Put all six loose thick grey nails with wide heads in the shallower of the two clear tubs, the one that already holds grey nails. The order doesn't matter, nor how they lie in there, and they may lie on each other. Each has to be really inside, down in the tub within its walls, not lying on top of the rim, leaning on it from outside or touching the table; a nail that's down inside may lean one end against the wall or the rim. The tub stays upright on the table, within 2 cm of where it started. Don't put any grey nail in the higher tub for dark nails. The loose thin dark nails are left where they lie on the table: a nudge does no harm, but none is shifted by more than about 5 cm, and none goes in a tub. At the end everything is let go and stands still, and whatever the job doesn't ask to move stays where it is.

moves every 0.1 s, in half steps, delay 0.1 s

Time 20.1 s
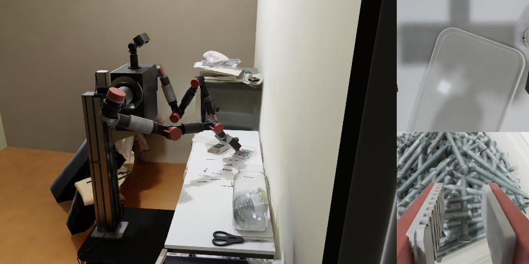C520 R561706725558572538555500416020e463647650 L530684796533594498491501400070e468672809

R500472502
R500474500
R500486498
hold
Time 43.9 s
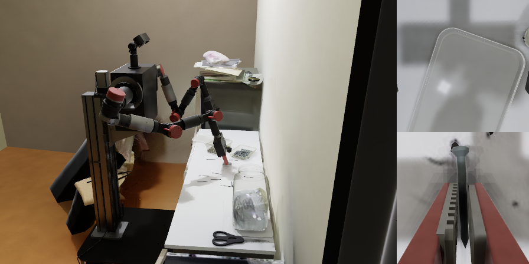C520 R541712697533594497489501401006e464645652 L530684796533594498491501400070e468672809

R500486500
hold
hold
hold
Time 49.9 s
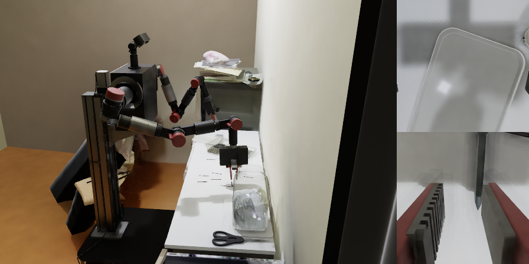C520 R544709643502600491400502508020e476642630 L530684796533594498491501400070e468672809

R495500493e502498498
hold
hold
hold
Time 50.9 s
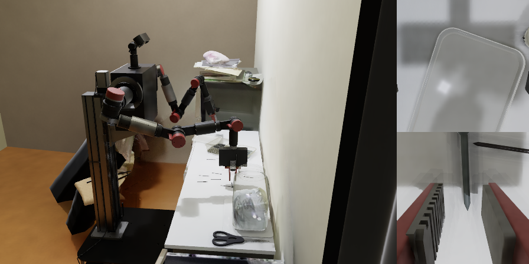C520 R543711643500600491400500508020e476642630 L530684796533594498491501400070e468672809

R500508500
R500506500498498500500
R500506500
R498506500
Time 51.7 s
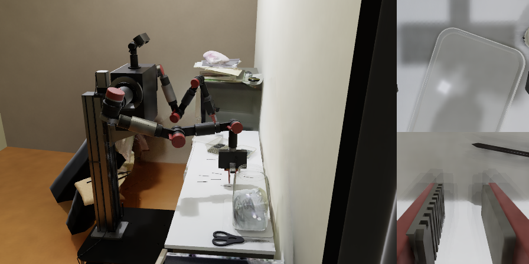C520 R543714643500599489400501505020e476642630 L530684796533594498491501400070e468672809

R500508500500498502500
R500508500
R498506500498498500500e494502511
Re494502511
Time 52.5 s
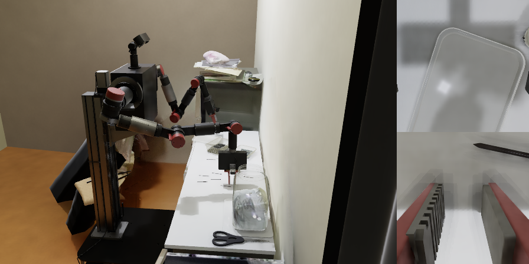C520 R543715642500599487400501504020e475642632 L530684796533594498491501400070e468672809

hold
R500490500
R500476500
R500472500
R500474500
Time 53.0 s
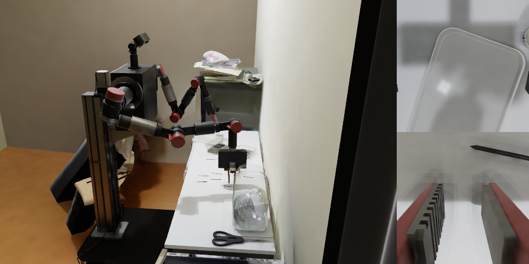C520 R542712642500599487400500504020e475642632 L530684796533594498491501400070e468672809

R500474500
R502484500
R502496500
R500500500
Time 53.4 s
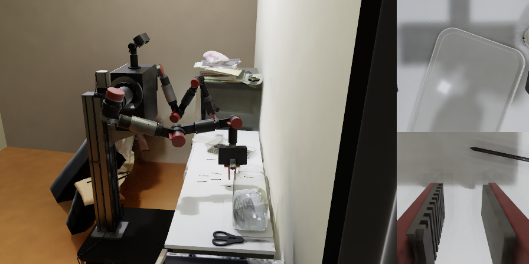C520 R543708642500599487400501504020e476642631 L530684796533594498491501400070e468672809

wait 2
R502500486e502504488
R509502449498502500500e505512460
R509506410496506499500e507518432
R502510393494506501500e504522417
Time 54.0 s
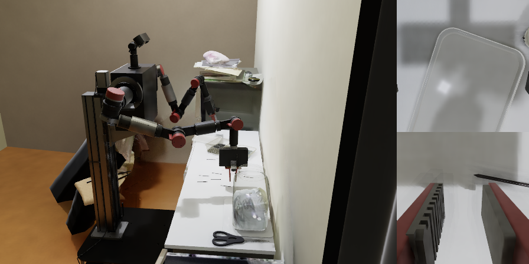C520 R544708632500599486400501505020e476643625 L530684796533594498491501400070e468672809

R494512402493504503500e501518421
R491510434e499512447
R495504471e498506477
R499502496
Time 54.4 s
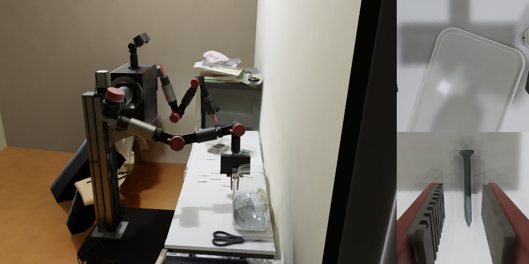C520 R543710618499599483400500507020e477646613 L530684796533594498491501400070e468672809

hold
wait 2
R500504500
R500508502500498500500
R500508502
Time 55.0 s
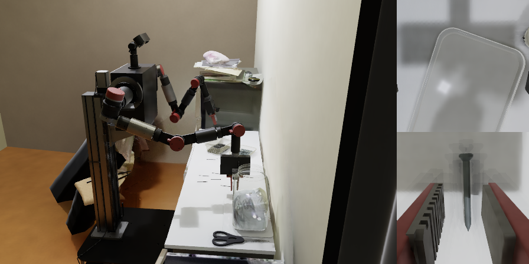C520 R543711618499599483400501507020e477646613 L530684796533594498491501400070e468672809

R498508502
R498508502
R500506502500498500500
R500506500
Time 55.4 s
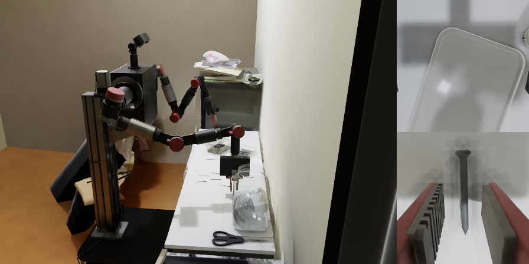C520 R543712618499599483400500506020e476647613 L530684796533594498491501400070e468672809

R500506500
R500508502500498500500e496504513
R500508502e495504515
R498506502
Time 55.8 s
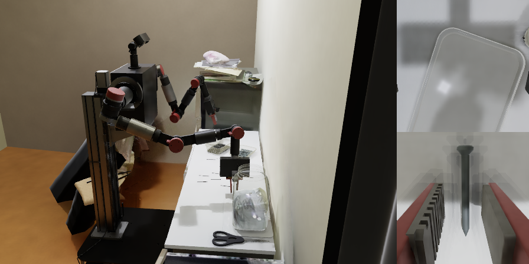C520 R543714619500599483400500505020e476647614 L530684796533594498491501400070e468672809

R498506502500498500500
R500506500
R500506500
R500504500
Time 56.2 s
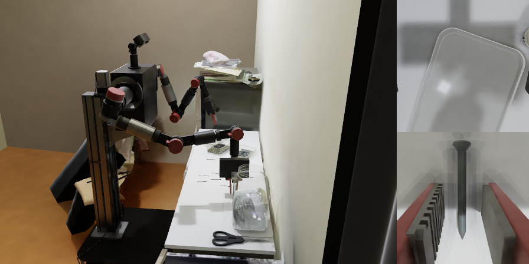C520 R543715619500599483400500504020e475648615 L530684796533594498491501400070e468672809

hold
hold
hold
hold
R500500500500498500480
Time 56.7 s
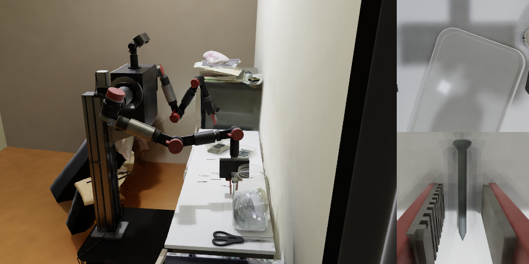C520 R543715619500599483400500504020e475648615 L530684796533594498491501400070e468672809

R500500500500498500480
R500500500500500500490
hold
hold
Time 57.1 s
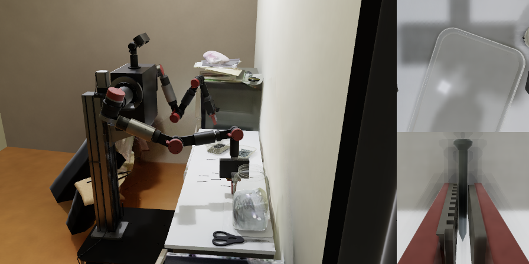C520 R543715619500599483400500503006e475648615 L530684796533594498491501400070e468672809

hold
R500488500
R500476500
R500472500
R500472500
R502474500
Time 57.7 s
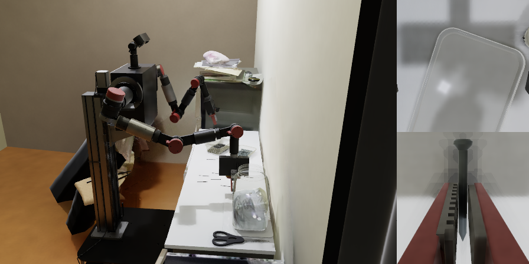C520 R542711619499599483400500503006e475648615 L530684796533594498491501400070e468672809

R502486500
hold
hold
hold
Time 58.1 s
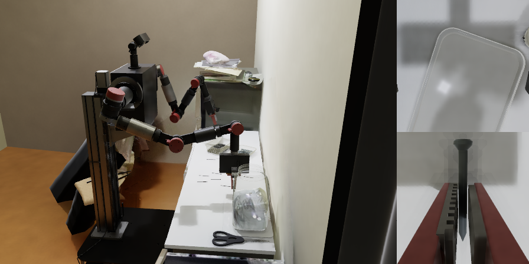C520 R542709619499599483400500503006e476647615 L530684796533594498491501400070e468672809

R503502505500496500496e502498502
R515504519499486496496e500500510
R531504536498472489496e499502516
R543506556498458488496e498502524
R554508576497448483496e497500530
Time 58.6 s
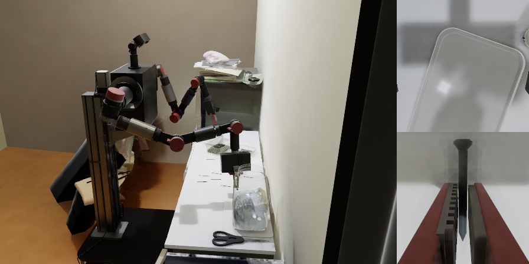C520 R549709626509598483402506482006e476647618 L530684796533594498491501400070e468672809

R559504595495440479496e494502536
R560500611492432476496e493502539
R561494630490426474496e491502543
R555488643488422472496e490500545
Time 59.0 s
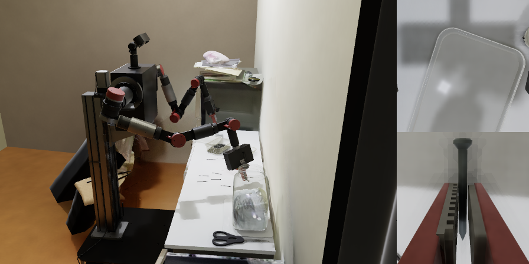C520 R563709650535593488426519435006e474647626 L530684796533594498491501400070e468672809

R547478654487422469496e489502543
R536472662485424467496e487500544
R525468664486426465496e487500542
R512466658485432467496e485500540
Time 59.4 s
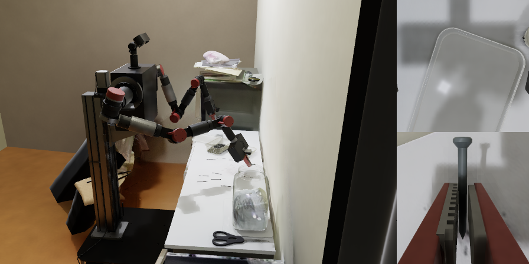C520 R571703684559581507481522404006e472647635 L530684796533594498491501400070e468672809

R501460652485436467496e486498538
R491460638487444467496e487500532
R486464617489454470496e487500526
R484470595490464476496e490498523
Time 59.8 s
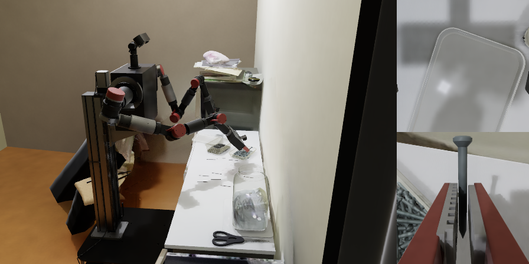C520 R570695714570567526527509404005e469647642 L530684796533594498491501400070e468672809

R484478570493474483496e493498517
R489486541498486489496e496500510
R498496514499496496496e498500502
R500500500
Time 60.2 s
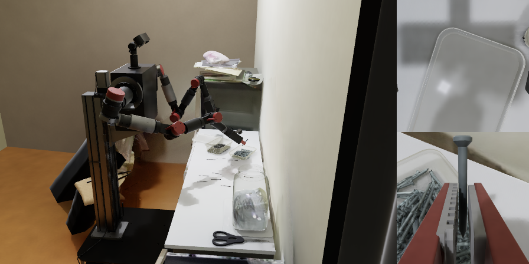C520 R568692724572562533540503408005e468647645 L530684796533594498491501400070e468672809

hold
hold
hold
hold
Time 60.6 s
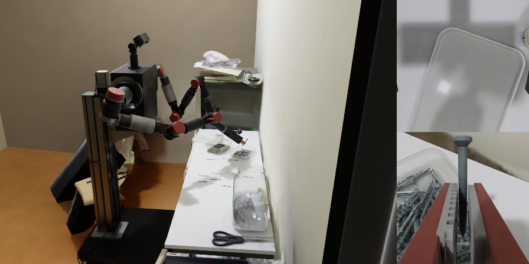C520 R568692724572562533540503408005e467647646 L530684796533594498491501400070e468672809

R502526502e497500506
R502574502e489502516
R500580500e487504518
R496538499e492502509
R498506502
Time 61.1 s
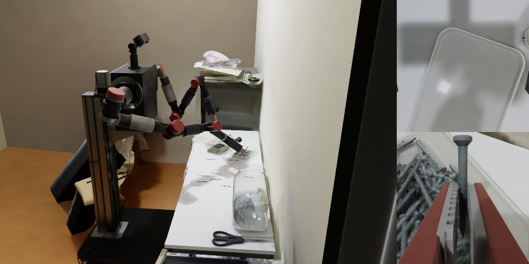C520 R568706723571562532540502408005e466647648 L530684796533594498491501400070e468672809

hold
hold
hold
hold
R500500500500500500516
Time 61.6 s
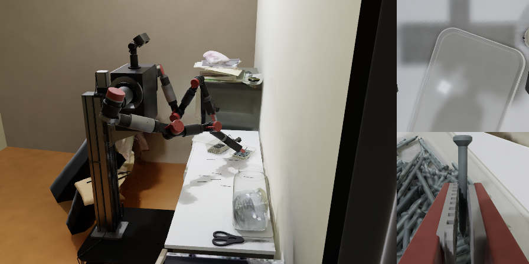C520 R568705723572562533540502408005e466647648 L530684796533594498491501400070e468672809

R500498500500500500516
R500486500500500500510
R500476500
R500472500
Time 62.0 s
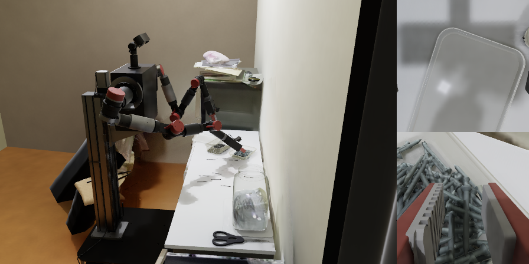C520 R567703724571562533540503408020e466647647 L530684796533594498491501400070e468672809

R500472498
R500472498
R500474500
R502474500e493504505
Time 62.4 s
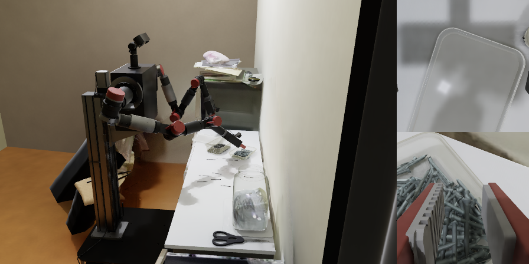C520 R567697724571562533540503408020e467647646 L530684796533594498491501400070e468672809

R502476498e491506507
R500488498
hold
hold
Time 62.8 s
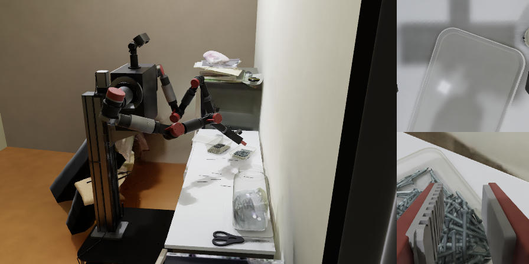C520 R568693724572562533540503408020e467647646 L530684796533594498491501400070e468672809

hold
hold
hold
hold
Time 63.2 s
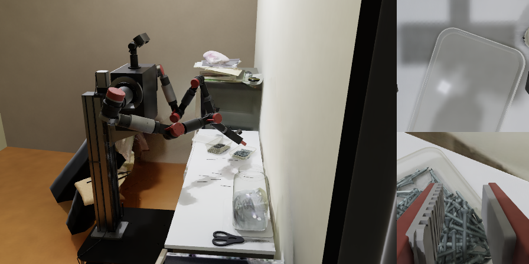C520 R568693724572562533540503408020e466647646 L530684796533594498491501400070e468672809

hold
hold
hold
hold
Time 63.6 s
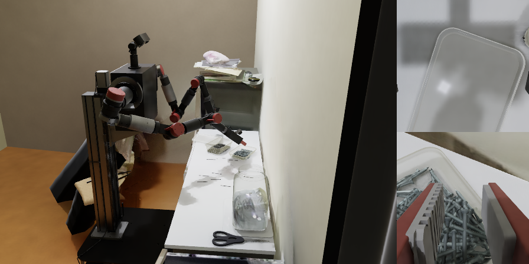C520 R568693724572562533540503408020e466647646 L530684796533594498491501400070e468672809

hold
hold
hold
hold
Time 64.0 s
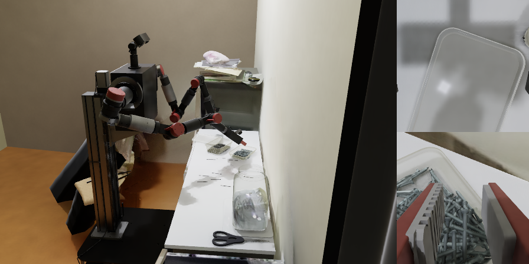C520 R568693724572562533540503408020e466647646 L530684796533594498491501400070e468672809

done
